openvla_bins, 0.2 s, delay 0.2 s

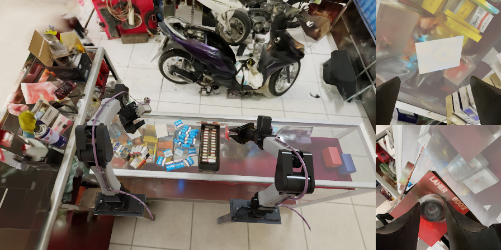R 231 40 1043, -44 -17 88, 23 93 29, 30. L -297 0 1040, 21 35 91, 45 79 -41, 87. Camera 1003, 1 -47 -88

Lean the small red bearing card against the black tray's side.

127 126 132 128 127 128 0 128 128 128 128 128 128 255
